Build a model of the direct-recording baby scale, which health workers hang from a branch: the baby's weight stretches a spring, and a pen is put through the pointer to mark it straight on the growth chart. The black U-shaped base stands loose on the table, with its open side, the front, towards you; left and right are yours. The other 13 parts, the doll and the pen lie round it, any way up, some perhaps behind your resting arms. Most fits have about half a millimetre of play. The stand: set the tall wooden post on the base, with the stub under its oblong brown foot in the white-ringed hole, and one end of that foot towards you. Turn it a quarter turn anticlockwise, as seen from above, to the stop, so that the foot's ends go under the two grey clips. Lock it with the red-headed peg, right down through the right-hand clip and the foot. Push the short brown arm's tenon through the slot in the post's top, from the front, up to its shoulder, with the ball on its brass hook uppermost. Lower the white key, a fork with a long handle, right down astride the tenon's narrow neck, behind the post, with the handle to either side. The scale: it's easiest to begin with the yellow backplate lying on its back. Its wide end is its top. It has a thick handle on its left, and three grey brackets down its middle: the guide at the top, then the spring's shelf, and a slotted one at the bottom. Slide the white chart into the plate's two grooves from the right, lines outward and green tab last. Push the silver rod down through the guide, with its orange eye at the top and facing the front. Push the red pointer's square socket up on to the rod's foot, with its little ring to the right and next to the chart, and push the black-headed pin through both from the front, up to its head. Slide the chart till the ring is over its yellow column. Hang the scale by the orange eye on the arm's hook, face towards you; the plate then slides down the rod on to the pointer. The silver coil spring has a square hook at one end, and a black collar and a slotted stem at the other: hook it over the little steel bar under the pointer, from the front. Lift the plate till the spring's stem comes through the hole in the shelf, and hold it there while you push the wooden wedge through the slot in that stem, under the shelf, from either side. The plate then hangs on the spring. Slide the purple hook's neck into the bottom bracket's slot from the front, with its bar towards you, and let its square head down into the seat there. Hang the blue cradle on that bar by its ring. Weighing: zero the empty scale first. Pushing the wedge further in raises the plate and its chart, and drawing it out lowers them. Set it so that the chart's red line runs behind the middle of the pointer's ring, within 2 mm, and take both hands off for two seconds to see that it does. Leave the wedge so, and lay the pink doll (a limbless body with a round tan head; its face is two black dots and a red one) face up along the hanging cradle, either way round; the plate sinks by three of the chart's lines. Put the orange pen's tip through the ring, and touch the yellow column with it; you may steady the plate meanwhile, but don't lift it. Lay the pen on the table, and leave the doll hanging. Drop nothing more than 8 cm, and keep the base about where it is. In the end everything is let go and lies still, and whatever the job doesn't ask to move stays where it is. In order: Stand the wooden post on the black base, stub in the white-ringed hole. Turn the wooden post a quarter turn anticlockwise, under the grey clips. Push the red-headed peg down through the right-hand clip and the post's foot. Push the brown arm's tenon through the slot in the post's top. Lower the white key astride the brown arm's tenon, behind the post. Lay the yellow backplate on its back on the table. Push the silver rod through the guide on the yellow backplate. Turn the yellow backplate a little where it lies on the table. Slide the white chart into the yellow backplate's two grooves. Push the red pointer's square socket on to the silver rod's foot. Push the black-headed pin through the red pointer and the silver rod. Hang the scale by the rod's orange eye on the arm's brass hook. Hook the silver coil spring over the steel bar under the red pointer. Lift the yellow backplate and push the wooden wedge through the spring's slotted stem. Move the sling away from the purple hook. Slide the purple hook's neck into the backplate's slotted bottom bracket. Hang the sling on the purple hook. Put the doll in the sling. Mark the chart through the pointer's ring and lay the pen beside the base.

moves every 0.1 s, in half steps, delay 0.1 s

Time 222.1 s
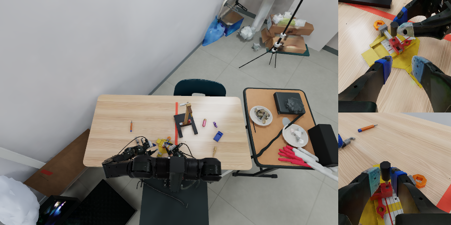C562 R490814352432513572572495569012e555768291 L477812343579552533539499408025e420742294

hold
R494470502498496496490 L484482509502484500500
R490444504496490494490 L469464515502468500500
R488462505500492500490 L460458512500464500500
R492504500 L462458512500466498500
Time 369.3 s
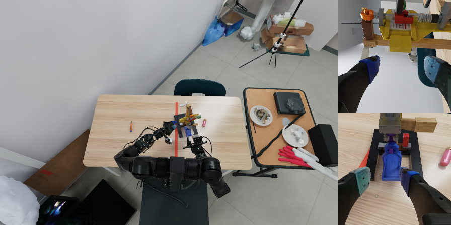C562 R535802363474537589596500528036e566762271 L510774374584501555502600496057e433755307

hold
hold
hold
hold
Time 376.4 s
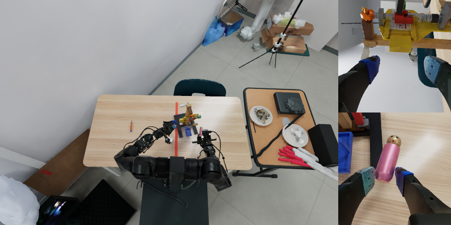C562 R552812367484557580598498521025e570762278 L510774374584501555502600496057e433755307

R461494468504478500490
R452500462506474500490
R458504466504478502490
R462510466502480502490
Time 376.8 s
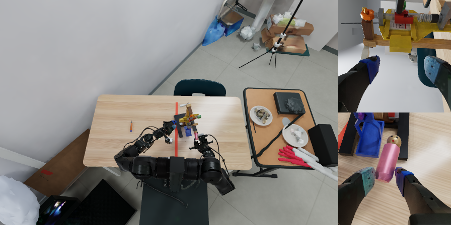C562 R542813358469557577592498538025e572760274 L510774374584501555502600496057e433755307

R467510471504480500490
R469514469502482500490
R477510477502486500490
R488502503502494500490
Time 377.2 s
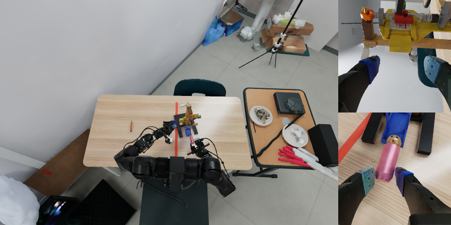C562 R537816353462556573588498548025e573759273 L510774374584501555502600496057e433755307

R495498522
R495494530
R495494520
R497496516
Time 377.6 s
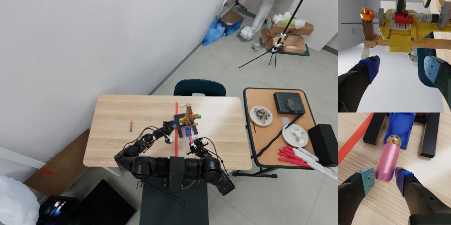C562 R537816356462556573588497548025e572760275 L510774374584501555502600496057e433755307

R497498516
R495496520
R495496520
R495496520
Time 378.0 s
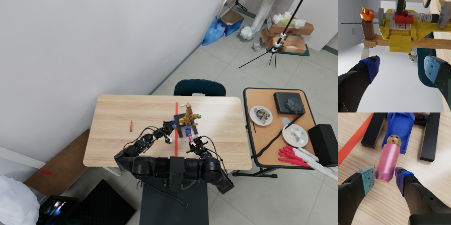C562 R536816359462556573588497548025e571761276 L510774374584501555502600496057e433755307

R497496514
R498496508
R498496504
R498494504
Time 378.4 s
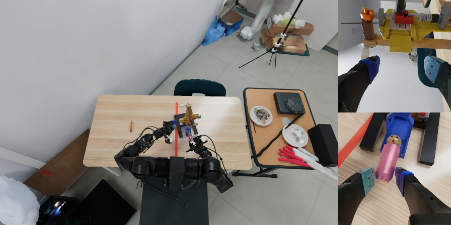C562 R536816360462556573588497548025e571761277 L510774374584501555502600496057e433755307

R498494506
R498494506
R498494506
R498496504
R500496502
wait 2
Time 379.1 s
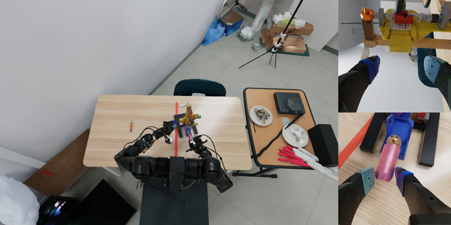C562 R535816361461555574588497548025e571762278 L510774374584501555502600496057e433755307

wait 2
R498502504
R498504508500502502490
R499506512
R498508510498502504490
R498504510
R498502508
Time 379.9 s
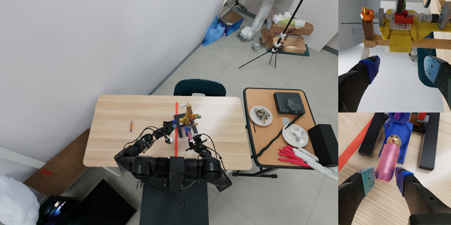C562 R535816363461555574588499547025e570763279 L510774374584501555502600496057e433755307

R498500508
R500502506
R498504508
R498504510
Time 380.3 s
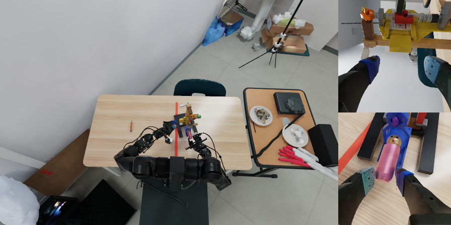C562 R535816365461554574588499547025e569763281 L510774374584501555502600496057e433755307

R497504512
R499506512
R497506512
R497504512
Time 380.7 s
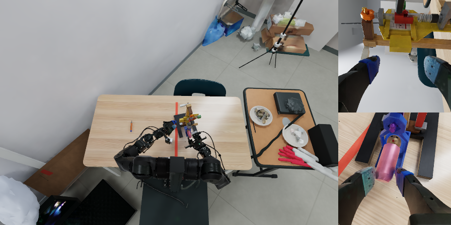C562 R534816367461554574588499547025e569764283 L510774374584501555502600496057e433755307

R497504512
R499504512
R499506512
R497506512
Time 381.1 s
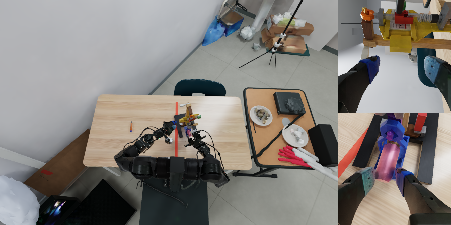C562 R534816370461554574588499547025e568764285 L510774374584501555502600496057e433755307

R496506510
R496504510
R499504512
R497504514
